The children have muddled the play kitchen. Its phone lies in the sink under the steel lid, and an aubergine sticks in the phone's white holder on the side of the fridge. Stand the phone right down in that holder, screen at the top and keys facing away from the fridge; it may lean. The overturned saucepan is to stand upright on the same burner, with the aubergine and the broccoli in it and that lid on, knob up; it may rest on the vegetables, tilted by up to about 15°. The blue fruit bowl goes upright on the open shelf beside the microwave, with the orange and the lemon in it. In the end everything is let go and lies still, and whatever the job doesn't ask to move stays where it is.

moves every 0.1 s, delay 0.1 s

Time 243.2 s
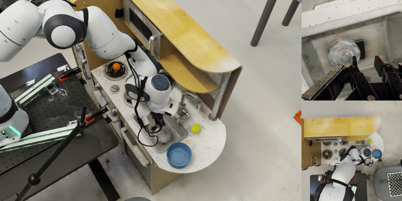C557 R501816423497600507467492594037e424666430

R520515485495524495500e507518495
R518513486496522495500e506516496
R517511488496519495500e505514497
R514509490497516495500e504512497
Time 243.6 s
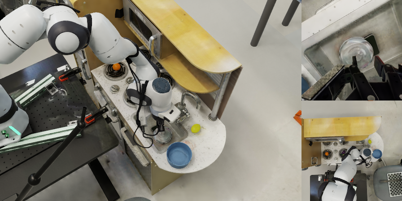C557 R506820418500600503491497600037e426671428

R512507493497512495500e503509498
R510505495498508496500e502507498
R507503497499505497500e501504499
R506501498499503497500
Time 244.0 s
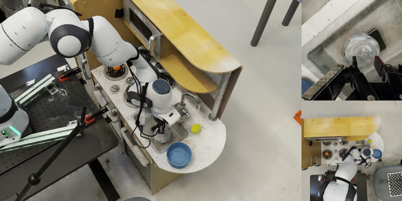C557 R508822417503600501502499600037e427673428

R505500498499501497500
R505500498
R504500498
R503500498
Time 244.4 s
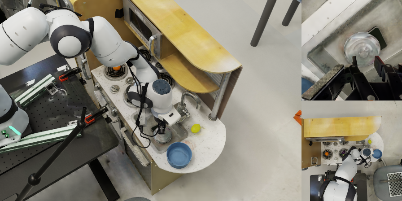C557 R509822416504600500504500600037e427674428

hold
hold
hold
hold
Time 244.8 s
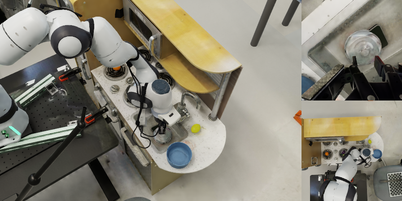C557 R509823416505600500504500600037e427674428

hold
R500505502
R501511503
R502516504
R503519504
R504520502
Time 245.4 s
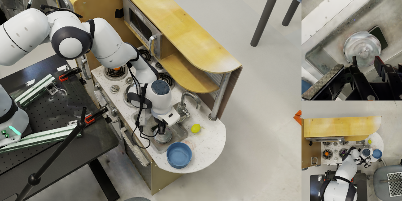C557 R509825417505600500504500600037e427676428

R505520501
R505518501
R505516501
R504512501
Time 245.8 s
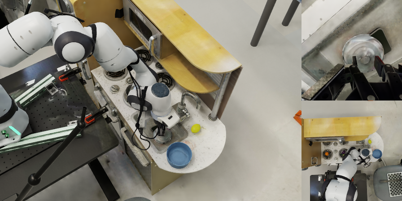C557 R509830417505600499504500600037e428680428

R503508501
R503504501
R502501501
hold
